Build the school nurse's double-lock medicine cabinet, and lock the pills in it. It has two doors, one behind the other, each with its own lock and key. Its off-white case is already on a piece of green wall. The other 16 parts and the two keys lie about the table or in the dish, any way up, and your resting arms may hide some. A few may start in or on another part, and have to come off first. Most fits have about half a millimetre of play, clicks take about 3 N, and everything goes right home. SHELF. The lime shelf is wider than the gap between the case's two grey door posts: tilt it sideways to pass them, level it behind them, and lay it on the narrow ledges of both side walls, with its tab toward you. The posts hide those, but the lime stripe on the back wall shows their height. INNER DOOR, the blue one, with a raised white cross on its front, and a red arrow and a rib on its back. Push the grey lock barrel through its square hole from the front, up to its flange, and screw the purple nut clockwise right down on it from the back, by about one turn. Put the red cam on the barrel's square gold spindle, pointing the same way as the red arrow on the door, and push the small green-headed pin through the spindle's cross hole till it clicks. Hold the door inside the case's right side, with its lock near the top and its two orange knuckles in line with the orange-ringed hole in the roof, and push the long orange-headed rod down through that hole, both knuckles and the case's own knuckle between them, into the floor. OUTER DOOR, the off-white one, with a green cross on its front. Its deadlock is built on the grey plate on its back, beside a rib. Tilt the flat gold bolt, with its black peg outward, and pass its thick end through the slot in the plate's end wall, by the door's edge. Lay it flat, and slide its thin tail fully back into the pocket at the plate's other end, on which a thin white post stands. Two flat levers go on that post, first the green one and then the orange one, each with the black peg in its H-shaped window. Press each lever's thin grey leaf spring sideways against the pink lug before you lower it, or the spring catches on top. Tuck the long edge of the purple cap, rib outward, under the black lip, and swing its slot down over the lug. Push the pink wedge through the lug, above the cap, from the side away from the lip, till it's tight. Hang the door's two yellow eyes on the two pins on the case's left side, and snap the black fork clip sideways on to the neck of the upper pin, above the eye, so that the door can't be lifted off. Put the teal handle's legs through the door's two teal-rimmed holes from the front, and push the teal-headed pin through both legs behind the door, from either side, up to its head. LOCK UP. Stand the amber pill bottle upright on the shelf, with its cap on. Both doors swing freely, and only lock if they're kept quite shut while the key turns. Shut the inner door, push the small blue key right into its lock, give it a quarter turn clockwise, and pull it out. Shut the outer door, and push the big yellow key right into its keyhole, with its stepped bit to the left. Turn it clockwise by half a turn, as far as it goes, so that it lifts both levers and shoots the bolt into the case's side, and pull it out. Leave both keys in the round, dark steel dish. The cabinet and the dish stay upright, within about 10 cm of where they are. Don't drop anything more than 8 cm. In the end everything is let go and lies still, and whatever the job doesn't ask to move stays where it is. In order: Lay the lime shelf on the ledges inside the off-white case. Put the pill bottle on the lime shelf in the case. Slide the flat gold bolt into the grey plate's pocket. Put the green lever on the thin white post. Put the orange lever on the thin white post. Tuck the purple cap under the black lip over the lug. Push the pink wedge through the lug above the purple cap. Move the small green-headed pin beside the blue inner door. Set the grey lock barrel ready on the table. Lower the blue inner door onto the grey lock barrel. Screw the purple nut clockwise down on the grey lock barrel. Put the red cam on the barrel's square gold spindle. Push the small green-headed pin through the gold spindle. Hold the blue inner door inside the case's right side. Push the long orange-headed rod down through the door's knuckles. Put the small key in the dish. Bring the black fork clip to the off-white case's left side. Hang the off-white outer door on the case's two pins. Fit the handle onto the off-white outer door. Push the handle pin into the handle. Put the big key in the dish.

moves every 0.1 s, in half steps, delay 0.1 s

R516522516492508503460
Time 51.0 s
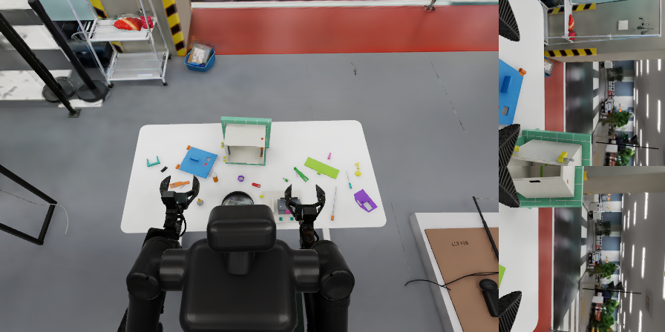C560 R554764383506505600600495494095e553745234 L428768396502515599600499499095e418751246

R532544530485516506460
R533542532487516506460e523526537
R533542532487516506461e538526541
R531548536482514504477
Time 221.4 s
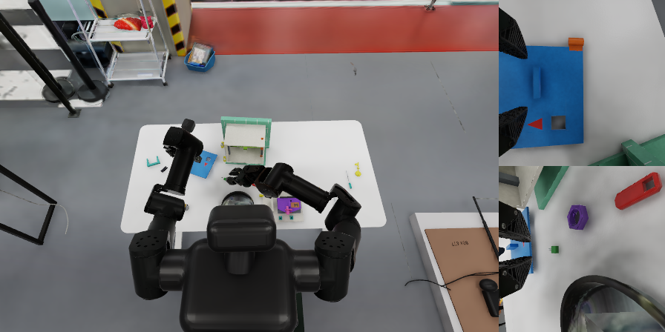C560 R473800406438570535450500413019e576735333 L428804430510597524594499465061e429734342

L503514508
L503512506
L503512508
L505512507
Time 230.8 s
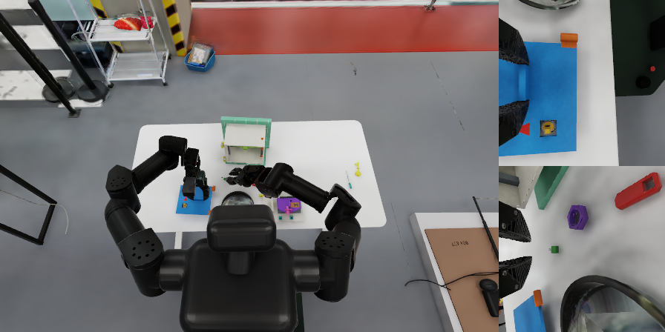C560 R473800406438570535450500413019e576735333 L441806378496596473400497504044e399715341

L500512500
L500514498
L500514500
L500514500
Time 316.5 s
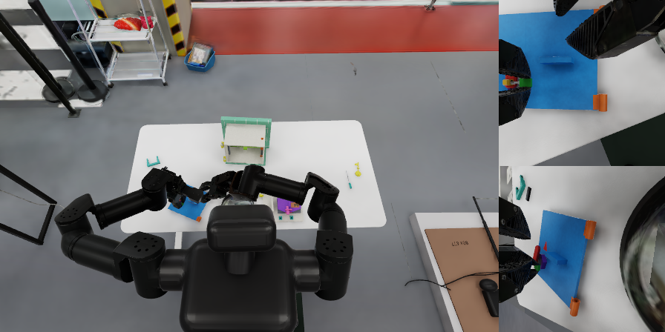C560 R441793379430571506491500400026e560731342 L422804373496600500462498408011e371709312

L492500503
L487500506
L485498506
L487498506
L487498506
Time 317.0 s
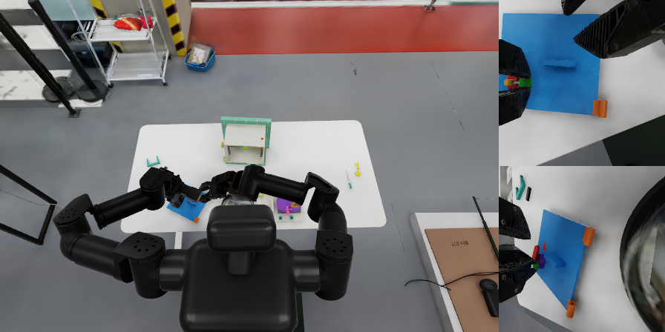C560 R441793379430571506491500400026e560731342 L420804373496600500462498408011e371709312

L487498506
L493500505
hold
hold
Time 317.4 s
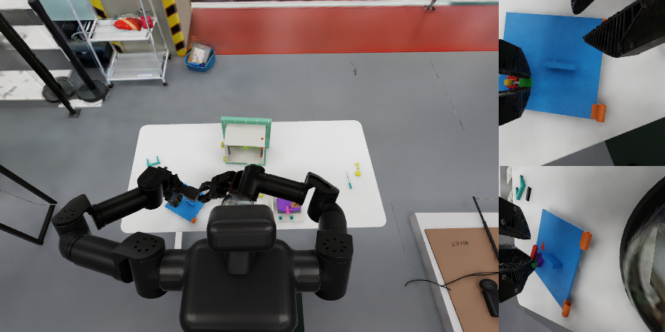C560 R441793379430571506491500400026e560731342 L418804374496600500462498408011e371708311

hold
hold
L506498497500510500490
L509498491500518500490
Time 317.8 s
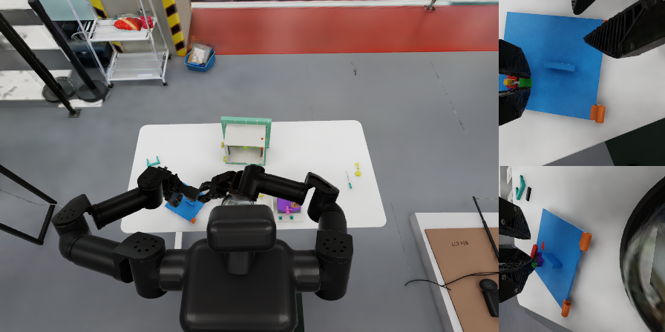C560 R441793379430571506491500400026e560731342 L418804374496600500460498408011e371708311

L506498487500522502490
L504500487498516502490
L501500492
hold
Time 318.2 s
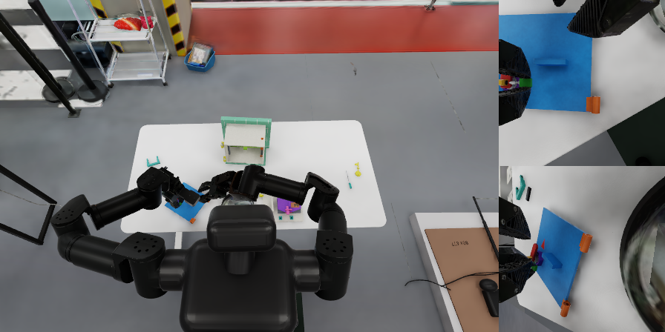C560 R441793379430571506491500400026e560731342 L420803373496600500450498413011e370708311

hold
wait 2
L494502501
L490502503
L487502506
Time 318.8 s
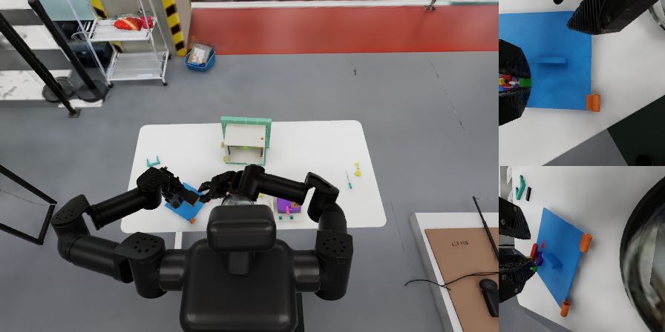C560 R441793379430571506491500400026e560731342 L419803372495600500449498414011e370707311

L489500508
L493500507
L497498505
hold
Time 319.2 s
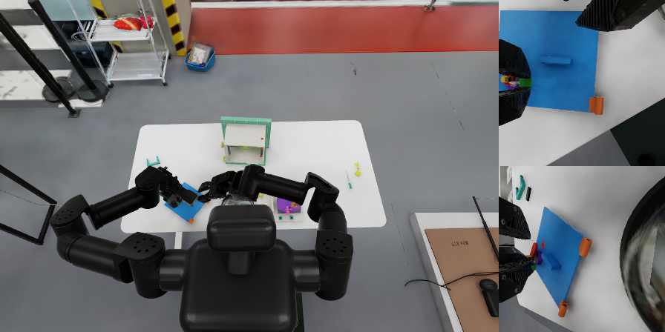C560 R441793379430571506491500400026e560731342 L418804373495600500449497414011e370707310

hold
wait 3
L497500505
L491500507
L489502508
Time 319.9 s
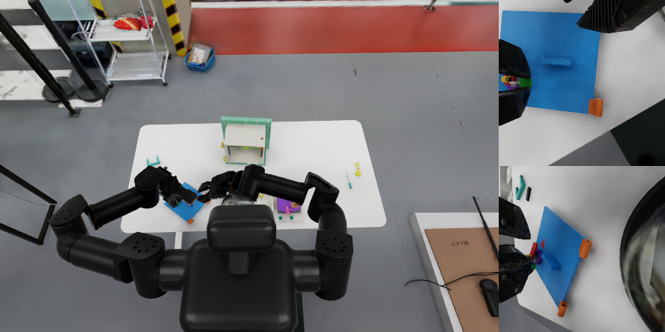C560 R441793379430571506491500400026e560731342 L417803374496600500449498414011e370707310

L487502508
L487502508
L487500508
L492500503
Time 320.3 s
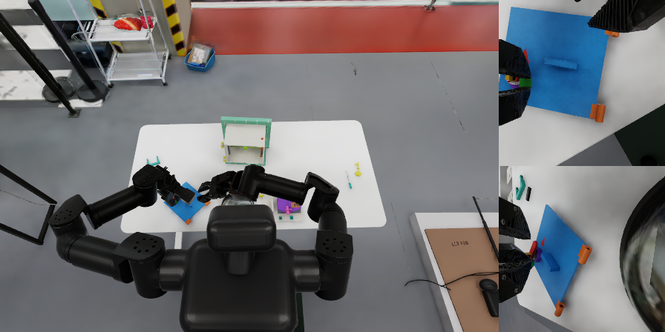C560 R441793379430571506491500400026e560731342 L415804375495600500449498414011e370707310

hold
hold
hold
L504502497500508500490
L509502495502516500490
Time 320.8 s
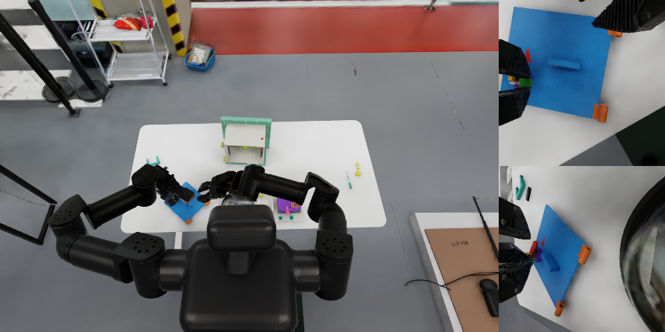C560 R441793379430571506491500400026e560731342 L415804375495600500448498414011e370706310

L507500495502516500490
L511500492500516500490
L511500494500518500490
L511502492500516500490
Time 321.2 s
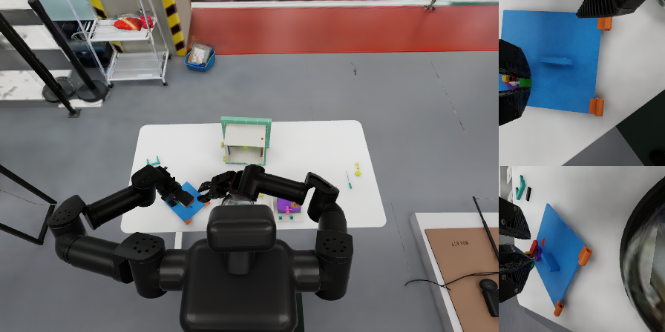C560 R441793379430571506491500400026e560731342 L417804374496600501439499421011e369706310

L506502497502508500490
hold
hold
hold
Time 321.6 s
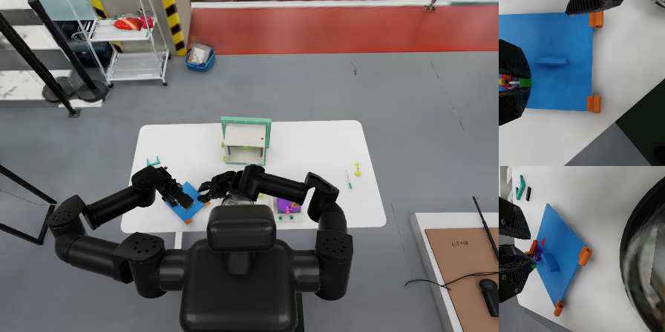C560 R441793379430571506491500400026e560731342 L418804374496600503435500424011e369706310

L496500501
L492500503
L489500508
L489500510
L493500507
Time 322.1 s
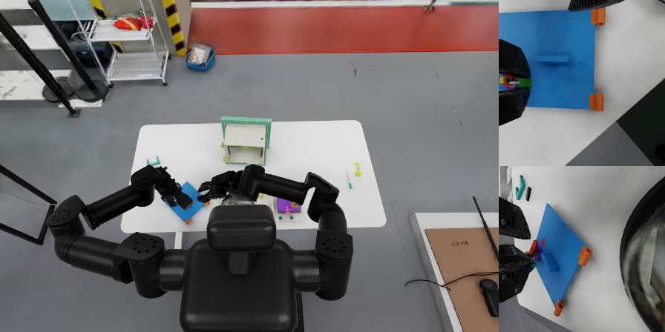C560 R441793379430571506491500400026e560731342 L417804374496600502434499425011e369706309

L497498505
hold
hold
hold
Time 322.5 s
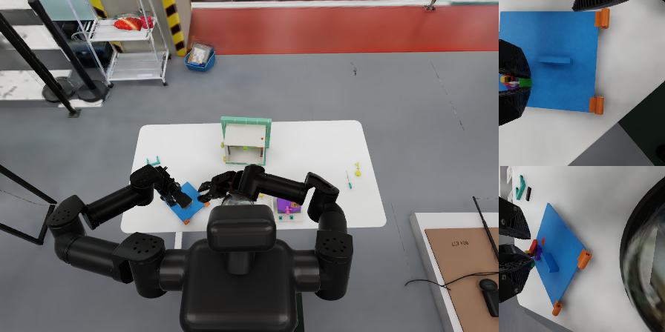C560 R441793379430571506491500400026e560731342 L416804375496600502434499425011e369706310

hold
L495500507
L491500509
L491500509
L493500509
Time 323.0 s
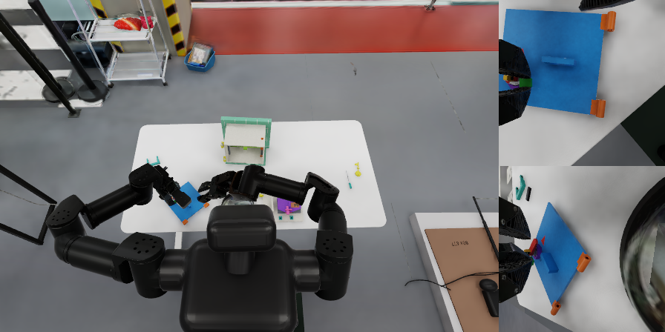C560 R441793379430571506491500400026e560731342 L415804376496600502434499425011e369705310

L491500511
L493500509
L499500506
hold
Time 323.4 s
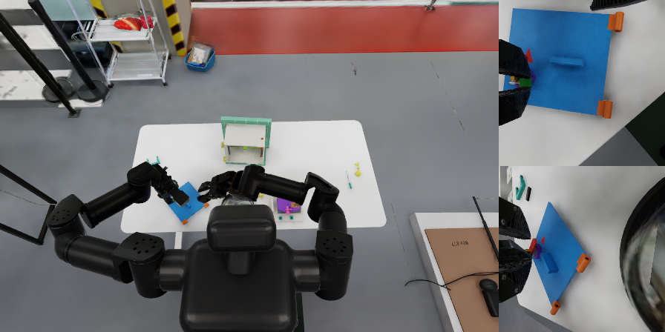C560 R441793379430571506491500400026e560731342 L413804377496600502434499424011e369705310

hold
hold
hold
R495500493503516506500 L509500491
R488500486505530509500 L514500482
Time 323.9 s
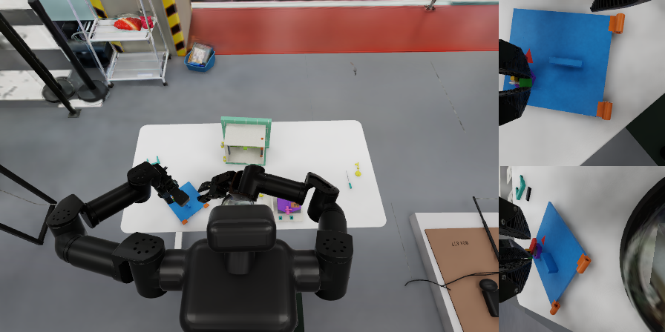C560 R441792380430571509488501401026e560732341 L413804378496600503435499424011e369705310

R485504468502532512500 L515502478500502500490
R484500472502532514500 L511504478500506502490
R484500472504532512500 L509502489500516500490
R484498472504532512500 L508502499500526500490
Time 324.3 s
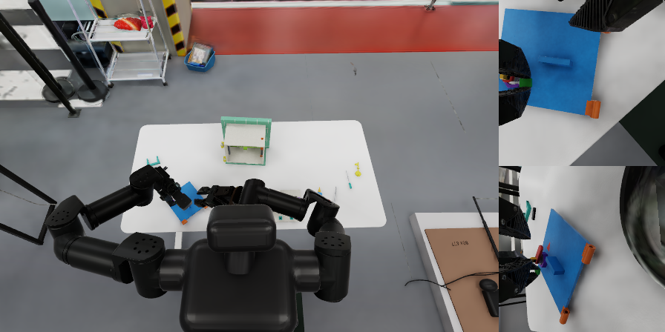C560 R439793377430564530464504407026e561743331 L417804374496600503431500427011e369705309

R482498470502532514500e488542445 L499500506502516502490
R484500474504532514500e486538445
R484502474503528510500
R484502474501524510500
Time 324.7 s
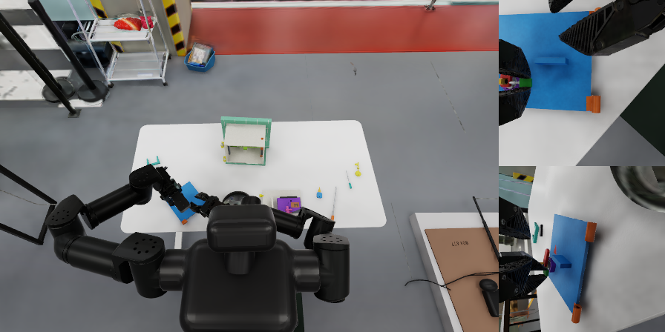C560 R436793373434557549442504418026e558752319 L417804375496600504425500434011e369705309

R487500482501520508500
R492504483501518506500
R492502485503520508500
R492506483501520508500e485510476
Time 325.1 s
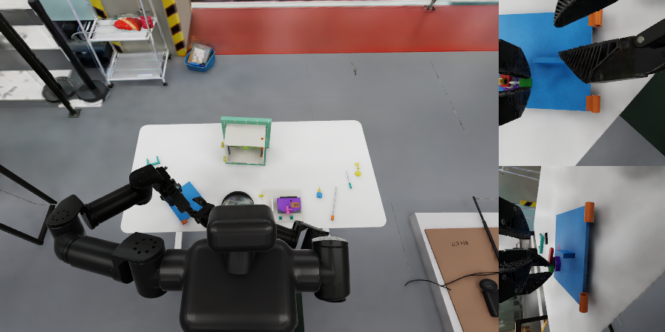C560 R434792370439552560430502428026e554756311 L417804375496600504425500434011e369705309

R494508485501514504500e489504491
R497506492
hold
hold
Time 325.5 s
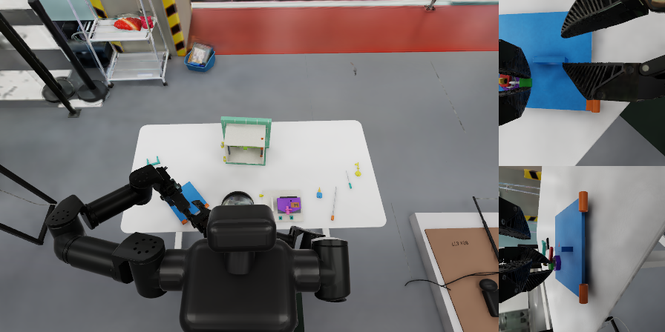C560 R433793368443550565425500434026e551758308 L417804375496600504425500434011e369705309

hold
R495526507
R490544514498502500500
R493546509
R493536507500502500500
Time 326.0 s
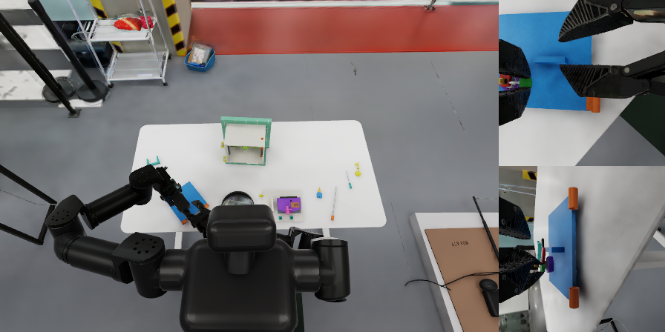C560 R431798370444550566424500435026e550758308 L417804375496600504425500434011e369705309

R493532507
R495530505e492494513
R495522505e494494517
R499512504
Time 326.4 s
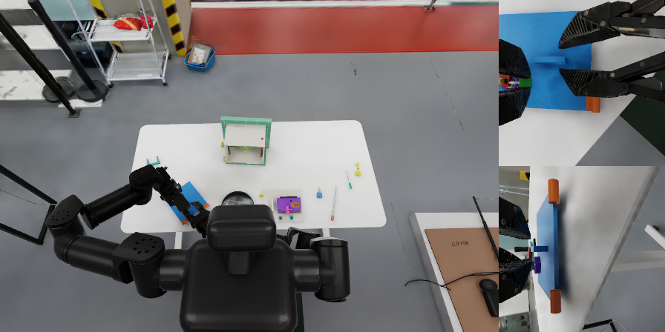C560 R430804371444550566423499436026e548757308 L417804375496600504425500434011e369705309

R498510500
R496512503
R497514505
R497514505
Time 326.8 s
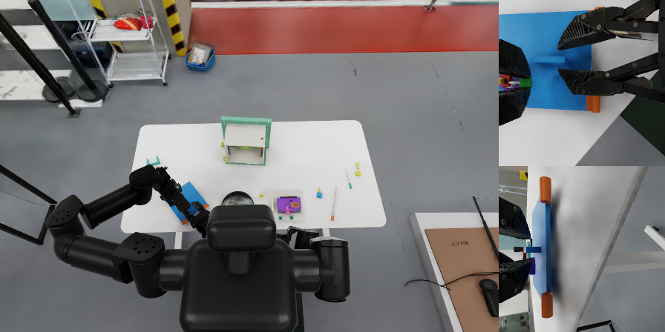C560 R429806372444550566423500436026e547757309 L417804375496600504425500434011e369705309

R496514503e494494513
R498508500500502500474e496494513
R500502502500502498474
R498500498498500500483
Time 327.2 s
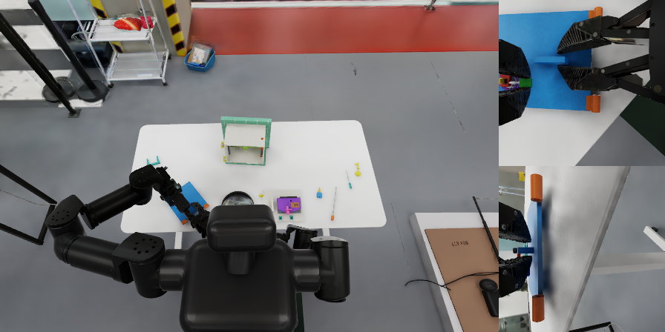C560 R429808373445550567423500436013e546756310 L417804375496600504425500434011e369705309

R500500500500498500493
R500500500500500500493
R502500500500500500493
R500500500
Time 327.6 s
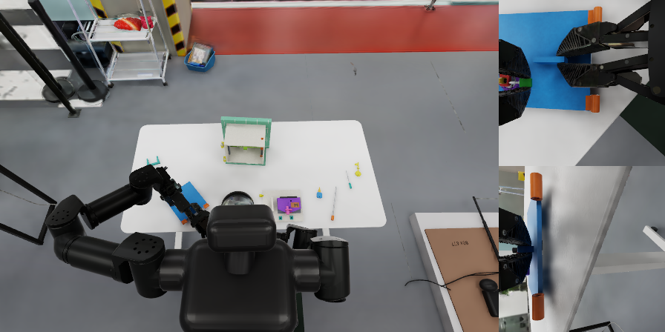C560 R429808373445550566423500436008e546756311 L417804375496600504425500434011e369705309

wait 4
L500500502500504498490
L499500504500506498490
L497498505
hold
hold
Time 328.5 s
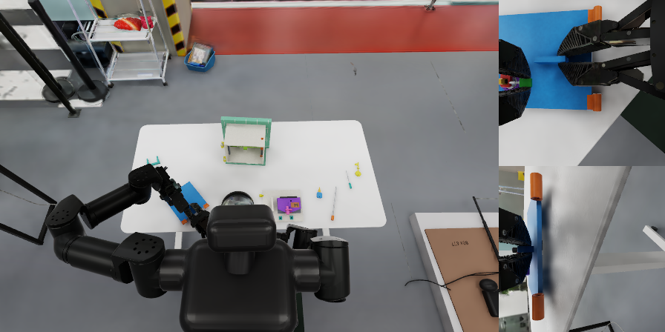C560 R429808373444550566423499436008e546756311 L417804375497600504424500436011e369705310

hold
L499500504
L495500509
L494498513
L496498513
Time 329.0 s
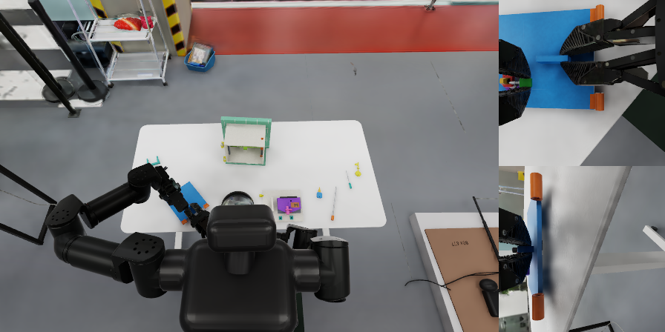C560 R429808373444550566423499436008e546756311 L416804376497600504423500436011e369705310

L497498508
L499498504
hold
hold
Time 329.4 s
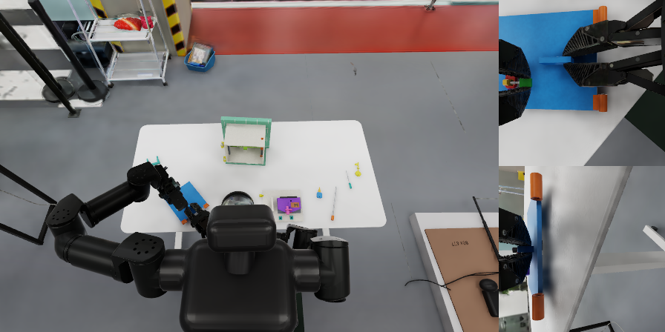C560 R429808373444550566423499436008e546756311 L416804377497600504423501436011e369705310

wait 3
L497500506
L493500511498500498490
L490500514
L490498514498498498490
L491500511
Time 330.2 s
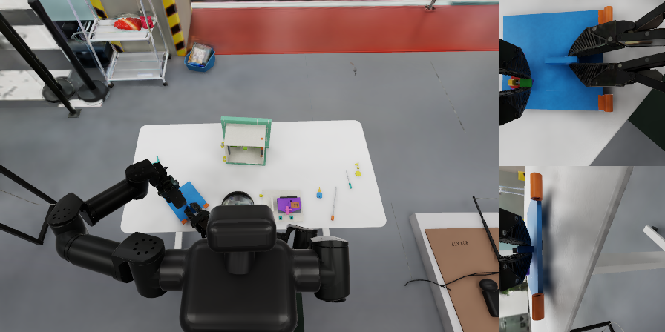C560 R429808373444550566423499436008e546756311 L414804379498600503423501436011e370705311

L491500511498496498490
L495500507
L493500507
L493500505
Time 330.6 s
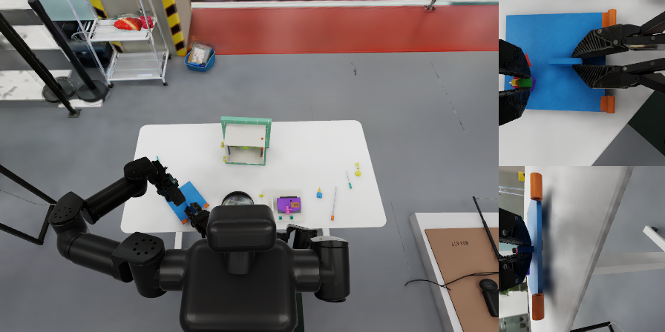C560 R429808373445550567423500436008e546756311 L414804380500600501424501435011e370705312

L493498505
L493498505
L493498505
L493498505
L493498505
L493500505
L493500505
L495498505
L494498503
L492500503
L496500503
L500500500500500500490
L500500500500500500514
L500500500500500500512
L500500500500500500510
L505502493
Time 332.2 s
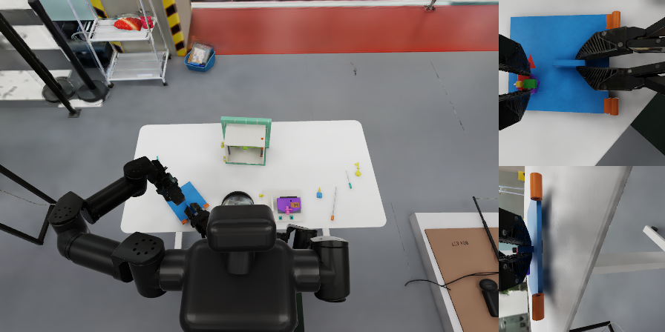C560 R429808373444550566423500436008e546756311 L414803381500600502425501434020e370705312

L505502493
L505502493
L503502494
L501502496
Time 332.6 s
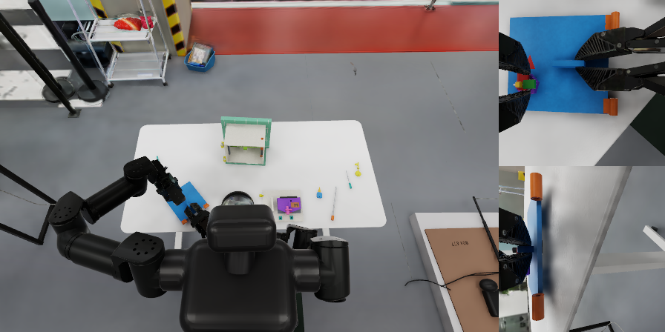C560 R429808373444550566423500436008e546756311 L414803380500600502424501435022e370705312

hold
L500472498
L500442498
R502484502 L507436507499494492500
